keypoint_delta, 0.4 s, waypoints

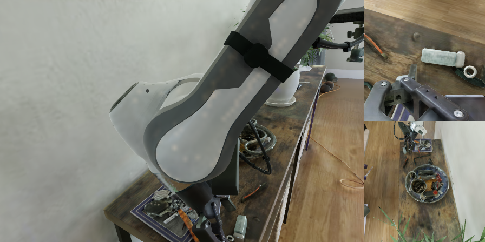R 74 405 317, 51 86 -4, -25 11 -96, 86. Camera 421, -3 43 90, 100 7 0

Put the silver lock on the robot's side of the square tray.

R515419495486509497487505506
